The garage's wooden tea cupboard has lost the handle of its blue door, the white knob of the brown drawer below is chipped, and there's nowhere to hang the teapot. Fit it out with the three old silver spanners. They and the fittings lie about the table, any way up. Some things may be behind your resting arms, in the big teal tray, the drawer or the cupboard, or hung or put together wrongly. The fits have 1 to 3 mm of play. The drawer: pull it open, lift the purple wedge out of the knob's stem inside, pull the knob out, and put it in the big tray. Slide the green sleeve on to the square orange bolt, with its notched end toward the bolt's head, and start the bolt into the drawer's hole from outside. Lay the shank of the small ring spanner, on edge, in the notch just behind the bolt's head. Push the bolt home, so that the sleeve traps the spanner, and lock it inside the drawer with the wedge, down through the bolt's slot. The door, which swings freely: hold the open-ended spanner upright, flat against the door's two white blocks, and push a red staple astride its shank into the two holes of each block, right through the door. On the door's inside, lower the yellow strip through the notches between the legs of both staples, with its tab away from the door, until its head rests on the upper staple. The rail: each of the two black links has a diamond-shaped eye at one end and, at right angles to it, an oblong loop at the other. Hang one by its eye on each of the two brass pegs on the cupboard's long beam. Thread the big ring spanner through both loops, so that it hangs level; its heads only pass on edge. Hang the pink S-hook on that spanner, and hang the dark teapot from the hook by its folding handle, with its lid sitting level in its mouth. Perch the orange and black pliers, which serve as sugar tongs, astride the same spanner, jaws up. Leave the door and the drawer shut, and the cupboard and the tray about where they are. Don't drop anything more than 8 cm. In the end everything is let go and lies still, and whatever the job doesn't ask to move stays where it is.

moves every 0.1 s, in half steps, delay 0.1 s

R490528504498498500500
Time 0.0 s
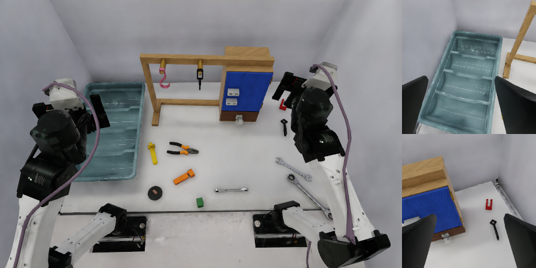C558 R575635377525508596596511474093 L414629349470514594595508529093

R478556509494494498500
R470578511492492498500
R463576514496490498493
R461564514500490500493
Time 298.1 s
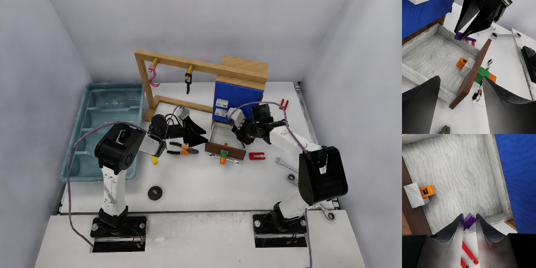C558 R542717379451575544551485584017 L506708376599499514512460409059

R563498437496488500490
R559496439498488502490
R535492424500488504490
R506494412502486504490
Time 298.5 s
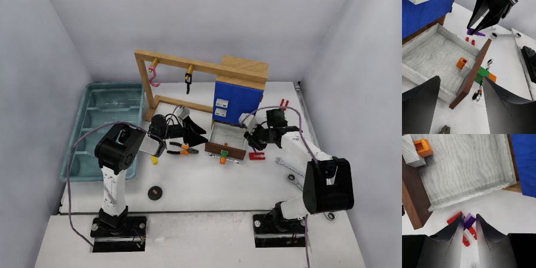C558 R553718372452577542552486584017 L506708376599499514512460409059

R488496404500488504490
R475496403500488506490
R466496405500490506490
R463502400498492504490
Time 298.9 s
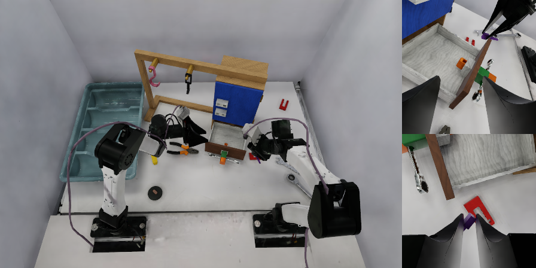C558 R553718360450576542549484586017 L506708376599499514512460409059

R472502423494496504490
R465504436494498504490
R455508442494498502490
R445514436494496502490
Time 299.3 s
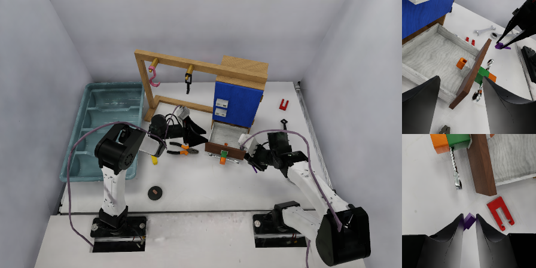C558 R547717349447575540545485588017 L506708376599499514512460409059

R434506451498496504490
R429502469502498506490
R419502480502498506490
R442502491504500506490
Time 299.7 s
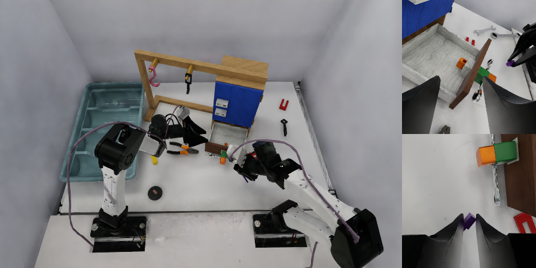C558 R536719340443575534537487592017 L506708376599499514512460409059

R440500501504504506490
R432500507506504506490
R414502502506500506490
R428496505506500508490
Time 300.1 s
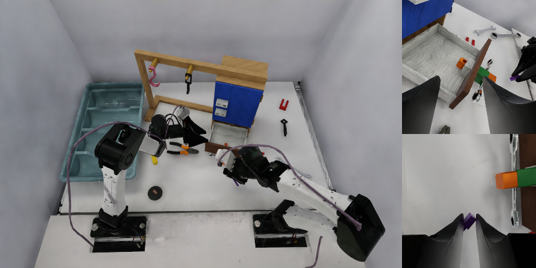C558 R526722336443576531534487593017 L506708376599499514512460409059

R427486517509504512490
R415478528511504514490
R397480525511502514490
R409474524511502514490
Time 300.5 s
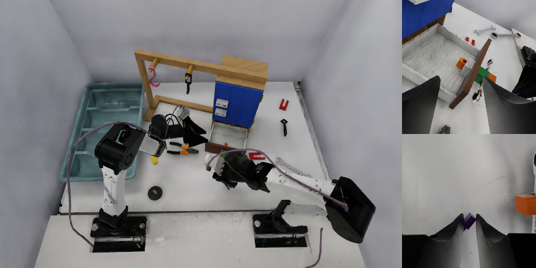C558 R517726334443577528531489594017 L506708376599499514512460409059

R409472528513502515490
R413472528513504515490
R409478524513502513490
R427478521511502514490
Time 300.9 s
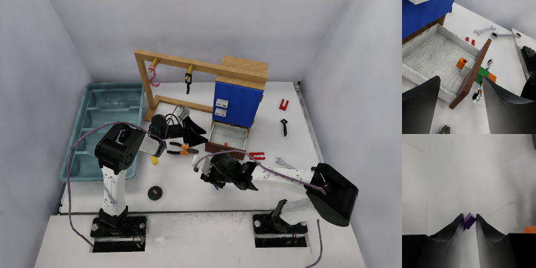C558 R506728335442576528530488595017 L506708376599499514512460409059

R447484522511502514490
R463490524509504514490
R469496521509504512490
R473502517508502510490
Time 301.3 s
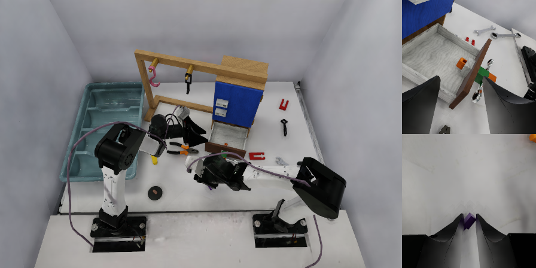C558 R500730335440575529530487595017 L506708376599499514512460409059

R479502515506502508490
R484504511506500508490
R488508509506502506490
R492510508504502506490
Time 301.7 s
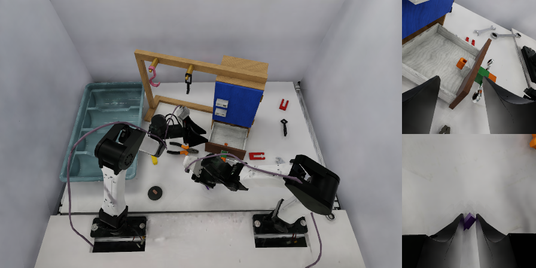C558 R498731337439573530531487594017 L506708376599499514512460409059

R494512506504502504490
R494504506504500504490
R494498506504500504490
R496498506
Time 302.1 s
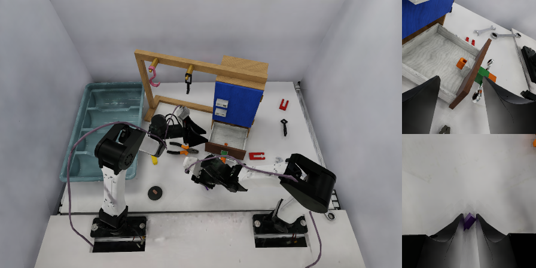C558 R497733337439573531531486594017 L506708376599499514512460409059

R498498506
R498498504
R498496504
R498498504
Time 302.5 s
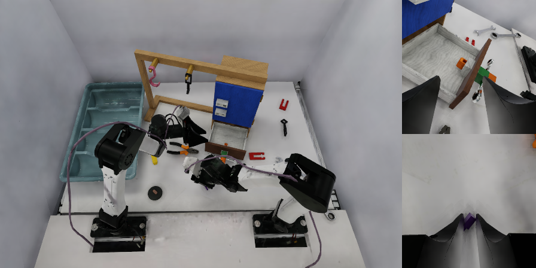C558 R497733337438572531531486594017 L506708376599499514512460409059

R498498504
R498498504
R500498504
R500498504
R500498504
R500498504
R500498504
R500498504
R500498504
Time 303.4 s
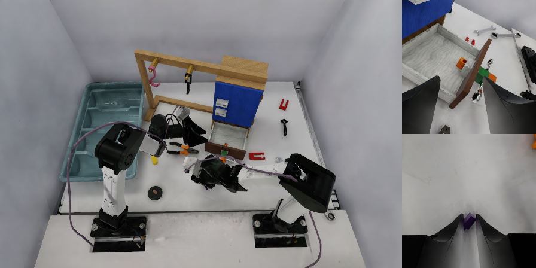C558 R497733337438572531531486594017 L506708376599499514512460409059

hold
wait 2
R500498502502500500516
R500498502502500500516
R500498500502500500515
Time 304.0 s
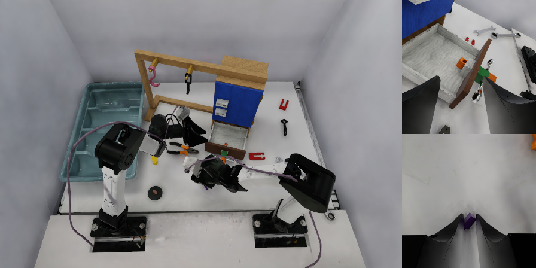C558 R497733337438572532531486594023 L506708376599499514512460409059

hold
hold
hold
hold
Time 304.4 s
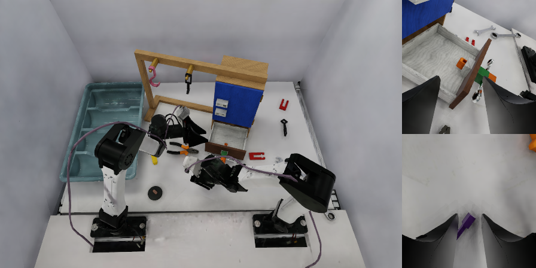C558 R497733338438571532532485594031 L506708376599499514512460409059

R508482496 L494500494490494506500
R514464491 L490500490479488515500
R528438489498500502500 L485500487471484519500
R541420488496502504500 L485494485471482521500
R543428488494502504500 L487500489475484521500
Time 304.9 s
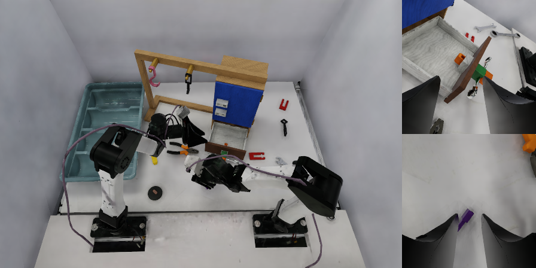C558 R498728337437570533532485593031 L504707375598505517518452414059

R558440495486504509507 L487516487471484521495
R568454501479504513507 L489524482469484523495
R572462505477504515505 L491520480471486521500
R574466499475502521507 L491514478473486521500
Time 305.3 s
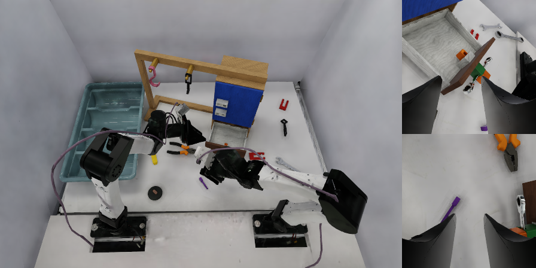C558 R506716340433565537539488591038 L502707375596516524529444423055

R572472491473500523506 L491510478475484521500
R570478489473498523505 L491510480475486521500
R570478491473498525508 L491508480473484521500
R568480489475496529507 L491506482473484521500
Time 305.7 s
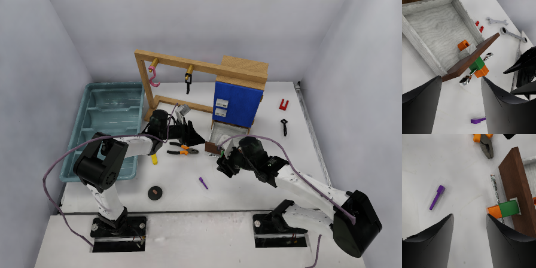C558 R519710345429559539548500588045 L501709372592528528540438432055

R563484487475496529505 L493500486475484519500
R565488487477496531508 L498492490477484517495
R562488489480494535508 L498490490475484517495
R558492489482494535506 L498488490477484515500
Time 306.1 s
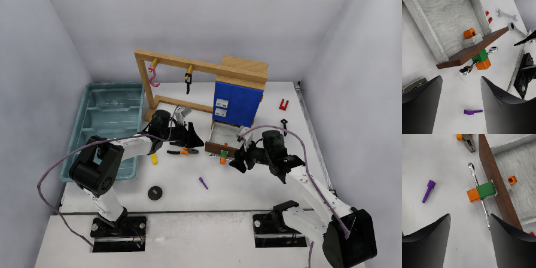C558 R532707349425552541554512583056 L499711369586541529551434444052

R556500493484494537500 L497490488475484515500
R552508496486492541500 L497490486475484515500
R548510498488492541500 L497488486477484515500
R546516504492494542500 L497488486477484515500
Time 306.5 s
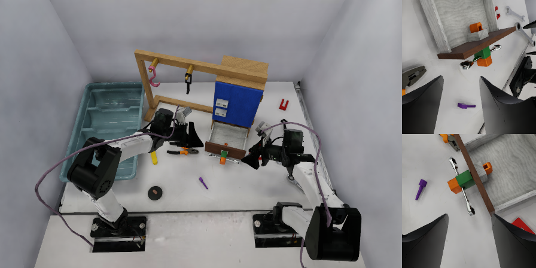C558 R545708354422544545558524578059 L498712368580552529560432457050

R538518508498494546500 L497488484477484517500
R533516513504494546500 L497486486477484515500
R514502507508492536500 L497488484473482517494
R498486500511490526500 L495492480469480519494
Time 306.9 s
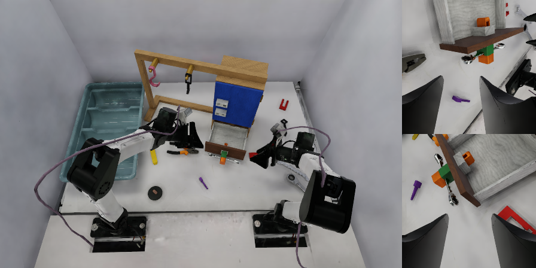C558 R555715357418534546557538573059 L497713366573562528568433469050

R486472495513488517500 L495494476465478522494
R484474491509490516500 L495500472463476524500
R486478491505492514500 L495508468459476526500
R488480491503492514500 L492514466457476528500
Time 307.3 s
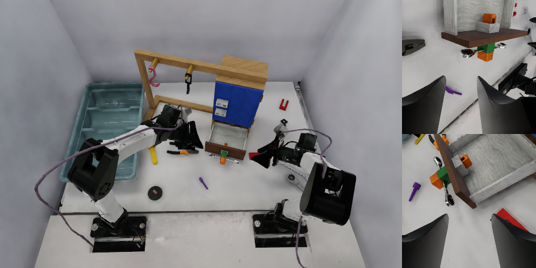C558 R556714358417529547555536575059 L497712363565572525576436486044

R487482489501494514500 L492520466455476528500
R487482489499494514500 L490524464455476530500
R487482489499494514500 L490524460453474530500
R487482487499494514500 L492522458453474530500
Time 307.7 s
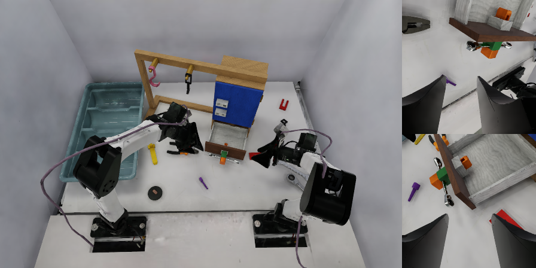C558 R556714358416529547555535576059 L497713360554582517583445505044

R485482487499494514500 L492520456455476530500
R487482487499494514500 L492520456455476530500
R487482487499494514500 L490518454455476530500
R485482487499494514500 L490516454455476530500
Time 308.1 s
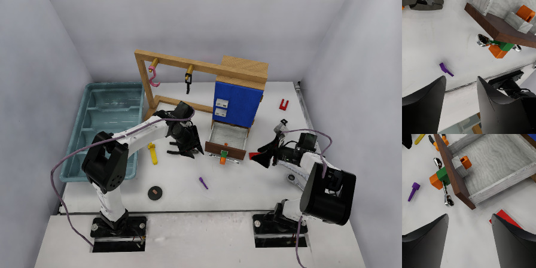C558 R556714358416529547555535576059 L497715356543590506587457524044

R485482487497494514500 L490514450455476530500
R487482487499494514500 L492512448453478530500
R487484487497494514500 L491514442451478532500
R485482487497494514500 L491514438450476534500
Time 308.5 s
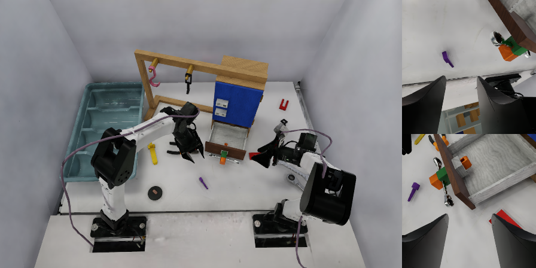C558 R556714358416529547555535576059 L497717352532594493588473539044

R485482487497494514500 L491518438451478532500
R485482487497494514500 L491518442457480528500
R485482487497494514500 L492512452467486520500
R487482487497494514500 L494512462477490513500
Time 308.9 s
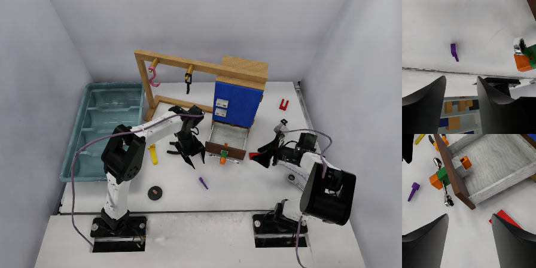C558 R556714358416529547554535576059 L496720347522595479586492551044

R487484487497494514500 L499510470482494507500
R490488490496496510500 L501514472486498507500
R494490492498496508500 L501520472486498505500
R494492494498498508500 L499524470486500507500
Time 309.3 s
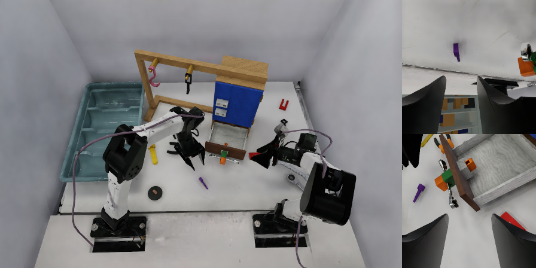C558 R555713358415526545552537577059 L496721345520595477584495554044

R494492494498498506500 L499528470486500507500
R496492494498498506500 L499522472486500507500
R496492494498498506500 L497518472486500505500
R496492494498498506500 L495514474486500505500
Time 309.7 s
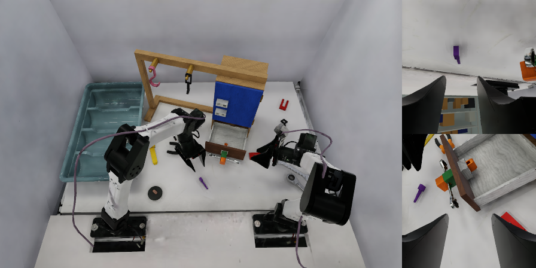C558 R555713357415526545552537577059 L497723345520595476584496554044

R496492494498498506500 L495512474486500505500
R496492494498498506500 L495510474488500505500
R496492494498498506500 L495510474488500505500
R496492494498498506500 L495510474488500505500
R496492494498498506500 L495510474488500505500
R496494496 L495510474486500505500
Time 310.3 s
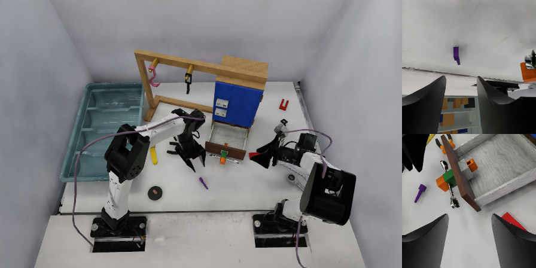C558 R554713357414525545551538577059 L497723345520595476584496554044

R498494498 L495508476488500505500
L495506478488500505500
L495506480490500504500
L495506480490500504500
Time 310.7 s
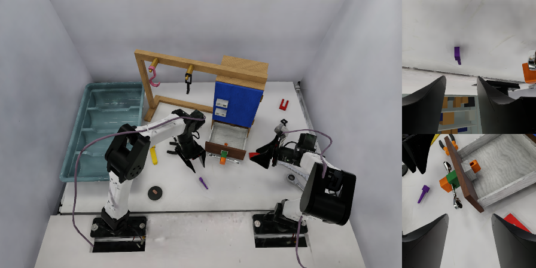C558 R554712357413524544550539577059 L497724344520595475584497554044

L497506480490500504500
L497506480490500504500
L497506480490500504500
L497506482490500504500
L495506482490500504500
L495506482492500504500
L495502484492500502500
L495500484492500502500
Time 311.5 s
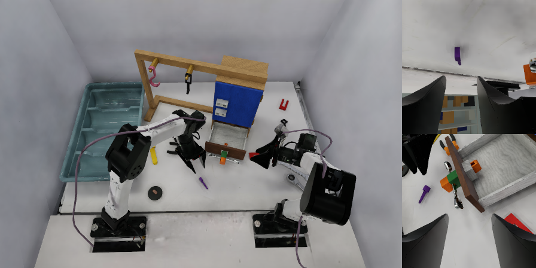C558 R554712356413524544550540577059 L497724344519595474584497554044

L495500486494500502500
L493502486494500504500
L493502486494500504500
L493502486494500504500
L493502486494500504500
L493502486494500504500
L493502486494500502500
L495500488
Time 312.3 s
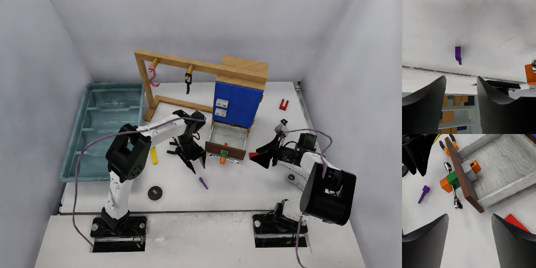C558 R554712357413524544550539577059 L497724343519594473584498554044

L498500494
hold
hold
hold
L502512494494498498489
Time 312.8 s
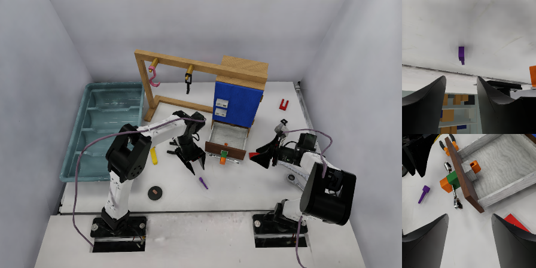C558 R554712357413524544550539577059 L496725342518594472584500554044

L504522490490498496489
L503532488488496497491
L506534492490496494500
L508528500494496494500
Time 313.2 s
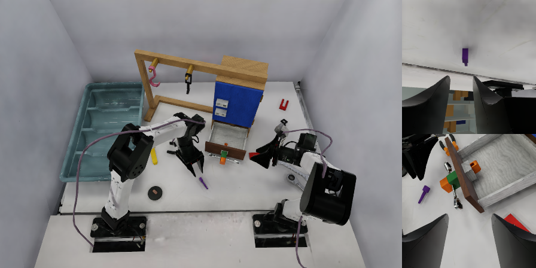C558 R554712357413524544550539577059 L496727340518593467584503555032

L510520504498496494500
L510520506500496494500
L508522504
L506522504
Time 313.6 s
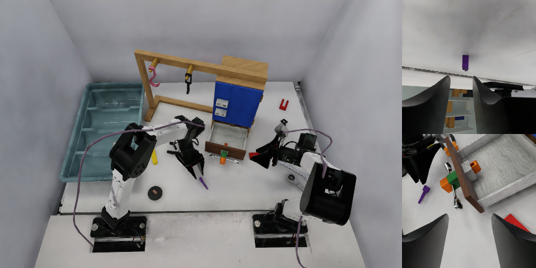C558 R554712357413524544550539577059 L496731339520592465583503555032

L506518506
L506512508
L506508508
L504506508
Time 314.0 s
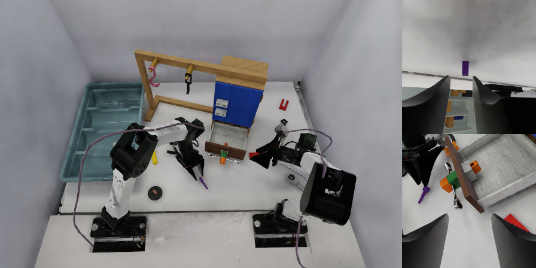C558 R554712357413524544550539577059 L497733338520591465583503556032

L504504506
L502504504
L502502504
L500502504
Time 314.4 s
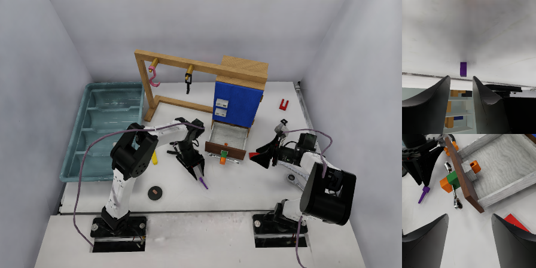C558 R554712357413524544550539577059 L497733339521591465583502556032

L500502504
L500502504
L500502504
L500502504
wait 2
L502508498
L502512498
L502518496
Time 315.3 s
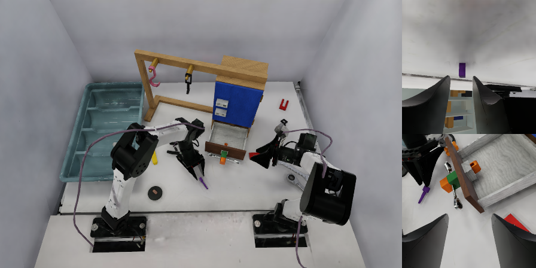C558 R554712357413524544550539577059 L497733339521591466583502556032

L502518498
L504518498
L504518498
L504522496
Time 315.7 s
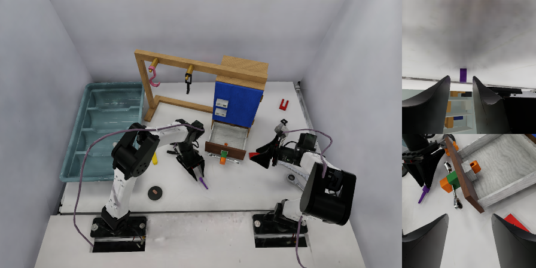C558 R554712357413524544550539577059 L497735339521591465583502556032

L502522496
L500500500
hold
hold
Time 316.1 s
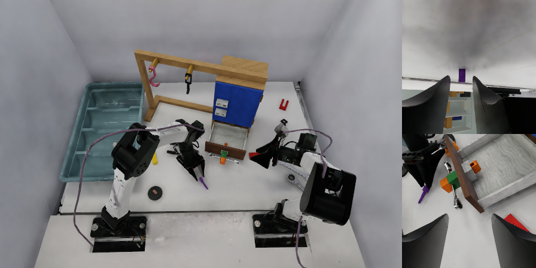C558 R554712357413524544550539577059 L497735339522591466582502557032

hold
hold
hold
L500500500
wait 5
L500506500
L502510500502500500500
L502516500
L500520498504502502500
L500520498
L500520496
L500518496
L500516496
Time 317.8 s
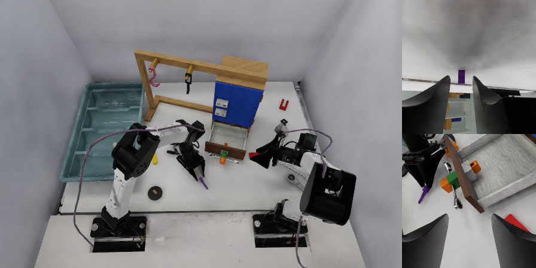C558 R554712357413524544550539577059 L498736339521592467582502558032

L500516496
L500516496
L500516496
L500516496
L500516496
L500516496
L500516496
L500516496
L496496500
L494476504500504498500
L492458508
L493440512
L497442512
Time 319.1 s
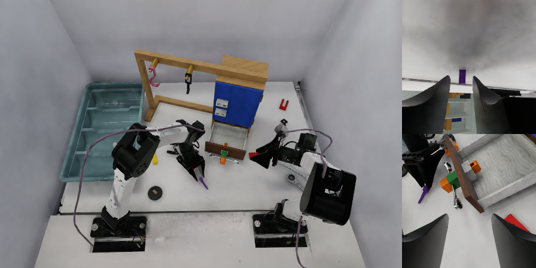C558 R554712357413524544550539577059 L497735339520592466582503557032

L497450514504502494500
L496462510504502494500
L496466508506502494500
L498466510506502494500
